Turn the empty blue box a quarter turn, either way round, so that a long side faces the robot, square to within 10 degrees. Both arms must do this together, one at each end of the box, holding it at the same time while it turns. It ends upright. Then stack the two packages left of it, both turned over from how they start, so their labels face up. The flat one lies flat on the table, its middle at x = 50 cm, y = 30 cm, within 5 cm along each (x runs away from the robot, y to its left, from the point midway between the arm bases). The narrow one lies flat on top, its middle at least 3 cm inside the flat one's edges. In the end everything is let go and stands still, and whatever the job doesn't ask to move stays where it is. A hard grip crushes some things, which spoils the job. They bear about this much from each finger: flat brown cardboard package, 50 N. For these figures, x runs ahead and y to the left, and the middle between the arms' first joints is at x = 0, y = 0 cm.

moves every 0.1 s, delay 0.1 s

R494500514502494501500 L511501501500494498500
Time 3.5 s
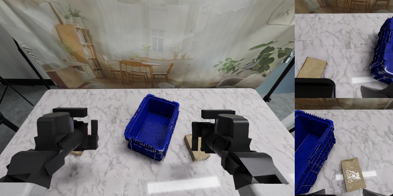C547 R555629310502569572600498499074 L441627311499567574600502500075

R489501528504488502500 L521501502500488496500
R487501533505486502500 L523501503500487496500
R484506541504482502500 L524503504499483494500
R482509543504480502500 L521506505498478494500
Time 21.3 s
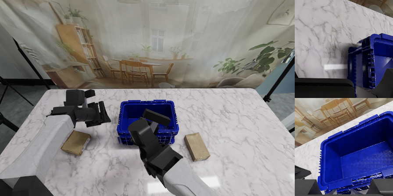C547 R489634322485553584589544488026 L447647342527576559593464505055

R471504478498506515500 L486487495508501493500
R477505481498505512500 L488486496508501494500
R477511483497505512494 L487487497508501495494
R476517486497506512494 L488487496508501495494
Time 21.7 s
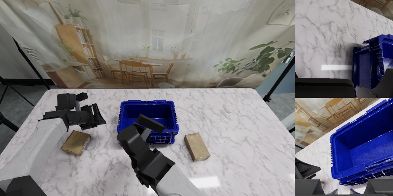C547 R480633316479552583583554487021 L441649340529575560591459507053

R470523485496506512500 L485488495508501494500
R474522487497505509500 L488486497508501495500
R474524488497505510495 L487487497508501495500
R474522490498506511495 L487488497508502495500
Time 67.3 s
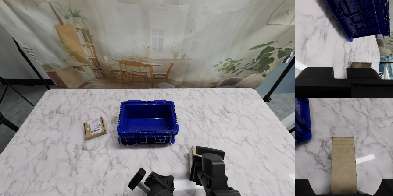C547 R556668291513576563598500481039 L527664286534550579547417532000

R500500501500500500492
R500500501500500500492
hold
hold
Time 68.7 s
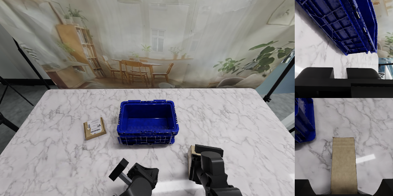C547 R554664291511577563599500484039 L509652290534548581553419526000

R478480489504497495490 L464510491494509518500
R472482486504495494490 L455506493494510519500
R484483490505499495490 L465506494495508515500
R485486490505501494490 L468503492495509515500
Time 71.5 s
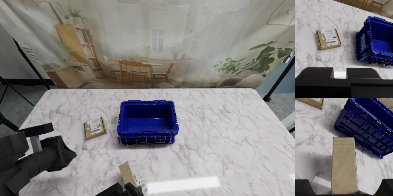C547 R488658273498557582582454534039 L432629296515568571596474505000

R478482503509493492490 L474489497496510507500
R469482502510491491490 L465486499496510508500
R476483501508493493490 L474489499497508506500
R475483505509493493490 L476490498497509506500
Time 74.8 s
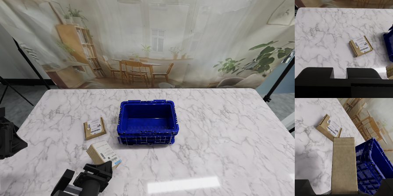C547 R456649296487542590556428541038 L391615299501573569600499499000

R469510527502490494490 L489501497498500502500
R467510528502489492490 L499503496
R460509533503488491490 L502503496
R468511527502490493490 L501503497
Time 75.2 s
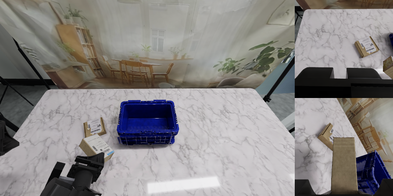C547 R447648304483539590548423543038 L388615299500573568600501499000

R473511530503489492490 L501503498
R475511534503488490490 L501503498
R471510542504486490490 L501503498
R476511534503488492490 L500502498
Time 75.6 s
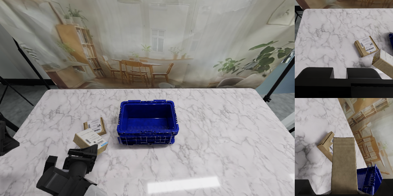C547 R440648313478538590537418543038 L388615299500573568600500499000

R484512536502489493490 L500502498
R488512539502489493490 L500502499
R488511546502489494490
R491513538502491495490
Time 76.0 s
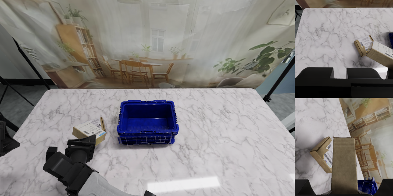C547 R438647324474537589528414543038 L388615299500574568600500499000

R493515539502492495490
R491518537502492495490
R489518537503492496490
R489519529502493497490
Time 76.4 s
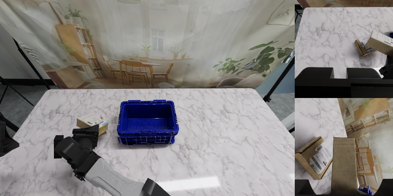C547 R439646334473535589523412542038 L388615298500574567600501500000

R487522522503494497490
R484522518504495497490
R482523514505495498490
R483523512504496498490
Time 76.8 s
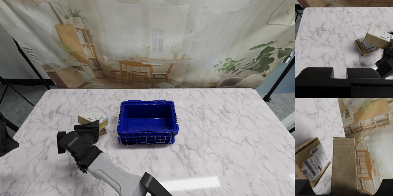C547 R437648341471533590519410539038 L388615298500574567600501500000

R485522511504496498490
R486519510504497499490
R487517509504497499490
R488518509504498499490
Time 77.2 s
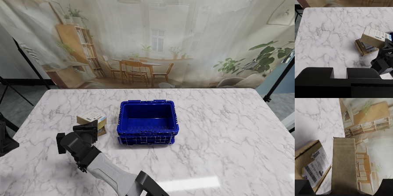C547 R434651343471531590515408536038 L388615298500574567600501500000

R489518509504498499490
R492518507
R494518505
R495516504
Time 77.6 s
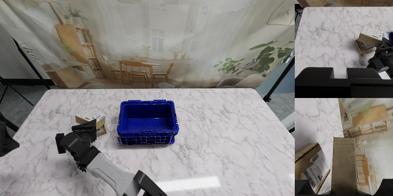C547 R432652345470529591514407534038 L388616298500574567600501500000

R496515503
R496515503
R496516503
R497516503
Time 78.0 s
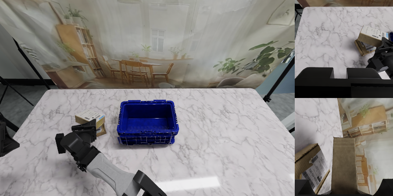C547 R432653345469527591514407533038 L388616298500574567600500500000

R498513502
R499505501
R499497501
R499494501
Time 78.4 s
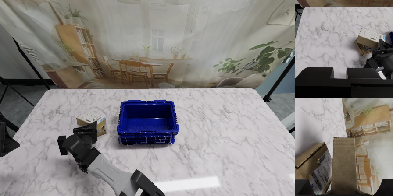C547 R431657345470528591513407533038 L388616298500574567600500500000

R499495501
R500496500
R500496500
R499496500
R501505499501500500490
R502512498503500499490
R502513498503500499490
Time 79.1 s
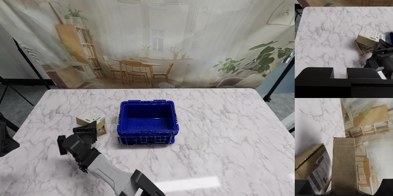C547 R431656346469527591514406532038 L388616298500574567600500500000

R504522498502500497490
R505527497502500496490
R505530496501501495490
R506533496501501495490
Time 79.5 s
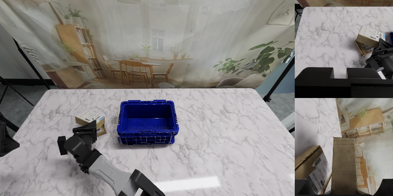C547 R431656346468522592516405528038 L388616298500574567600500500000

R506531496500501495490
R506526496497501494515
R506521496495501494515
R506517496493501493523
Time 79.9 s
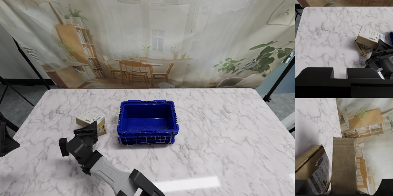C547 R431658346468520592515405526056 L388616298500574567600500500000

R506516496491501493507
R505514496491501493506
R504511496493501496500
R504510497495501497500
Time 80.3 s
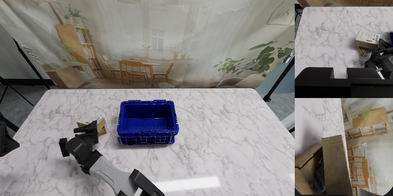C547 R431659346469525592511405529063 L388616298500574567600501500000

R505512497495501497500
R504511497495501497500
R504509497496501498500
R502505498
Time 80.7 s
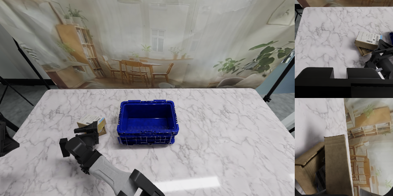C547 R432661345470528591510406532062 L388616298500574567600501500000

R501501499
hold
R500498500
R500498500
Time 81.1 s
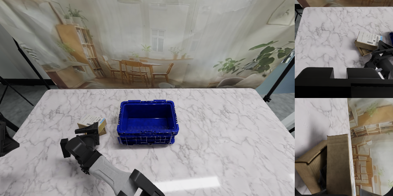C547 R432662345470530591509406534062 L388616298500574567600501500000

R500497500
R502497494498500499500
R504496488495500498500
R506497480494500498500
R507496473495500499500
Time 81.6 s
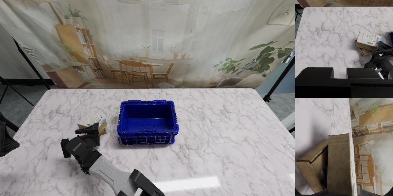C547 R433664344471533590508407537062 L388616298500574567600501500000

R508489464497499500500
R509485460
R511476459
R512467461503502503500
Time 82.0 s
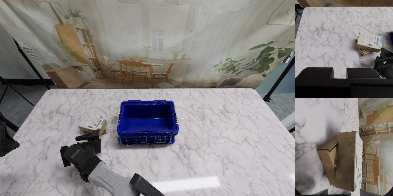C547 R436666334471540587503410543062 L388616298500574567600501500000

R513461463504503505500
R514459464504503505500
R511468475504503504500
R508479487503503503500
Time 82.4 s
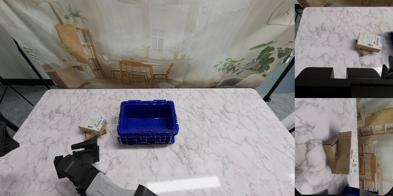C547 R438657322469539587504409542062 L388616298500574567600501500000

R508491495502503502500
R509498498501503500500
R509498498501503500500
R508497499502503500500
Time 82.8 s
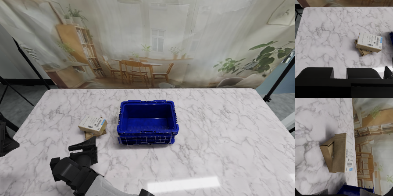C547 R439654320469538587506409541062 L388616298500574567600501500000

R507496499
R503493499
R500491500
R498491500
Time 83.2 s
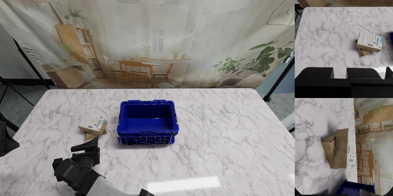C547 R441655320472538588505409541062 L388616298500574567600501500000

R498494500
R498499499
R499503499
R499504499
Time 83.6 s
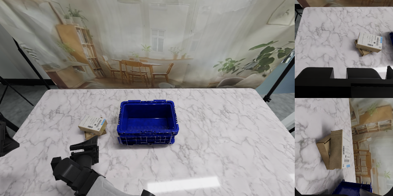C547 R441652320471535589508408539062 L388616298500574567600501500000

R499504499
R499504499
R499504499
R499503499
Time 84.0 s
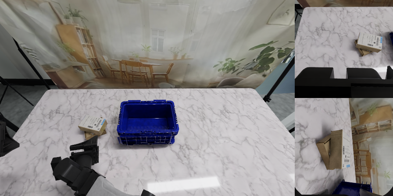C547 R441652320471535589508408539062 L388616298500574567600501500000

R500503499
R500503500
R500503500
R500503500
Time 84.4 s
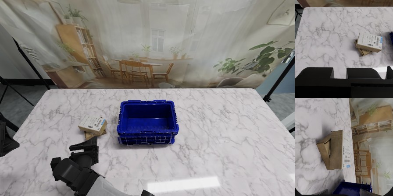C547 R440652320471535589508408539062 L388616298500574567600501500000

R500503500
R500503500
R500503500
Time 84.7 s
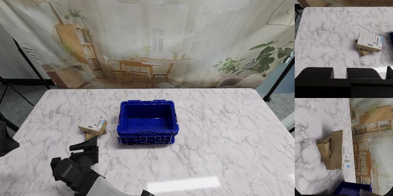C547 R440652320471535589508408539062 L388616298500574567600501500000

done
